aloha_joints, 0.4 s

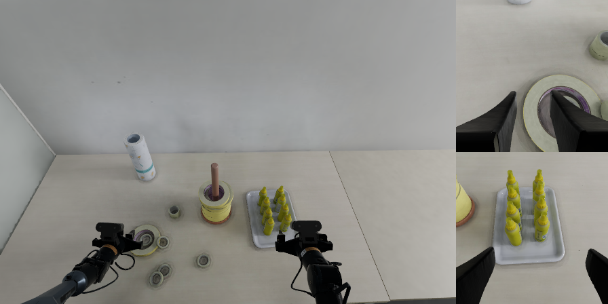R joints -3 38 -27 3 36 -4, 217 -303 204, 76 -5 -65, -4 -100 3, 99. L joints 1 75 -14 20 -16 -15, 289 285 85, 75 -6 -65, -9 -100 -2, 35. Camera -92 -54 963, 66 -4 -75, -4 -100 2
[0.021, 1.314, -0.246, 0.349, -0.271, -0.266, 0.35, -0.047, 0.655, -0.467, 0.060, 0.628, -0.076, 0.99]

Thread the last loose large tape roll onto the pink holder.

[0.051, 1.403, -0.215, 0.362, -0.358, -0.249, 0.35, -0.047, 0.655, -0.467, 0.060, 0.628, -0.076, 1.00]
